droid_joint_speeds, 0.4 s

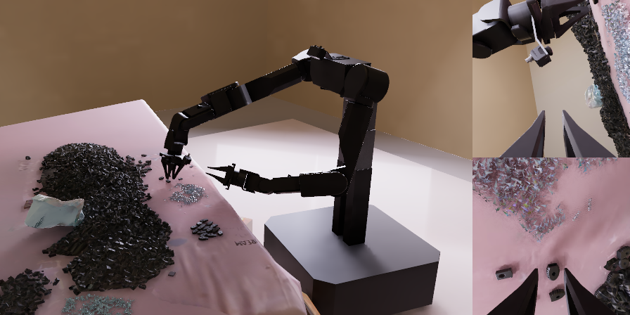R joints -70 7 71 -21 33 61 -13, 641 -167 26, 24 13 -96, 91 31 27, 28. L joints 19 -6 -38 68 -101 18 -18, 527 -7 94, 88 -41 26, 39 28 -88, 19. Camera 1043 1681 791, -33 -88 -34, -94 35 0

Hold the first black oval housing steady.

[-0.03, -0.06, 0.07, 0.16, 0.06, -0.06, -0.15, 0.72, 0.00, 0.00, 0.00, 0.00, 0.00, 0.00, 0.00, 0.81]
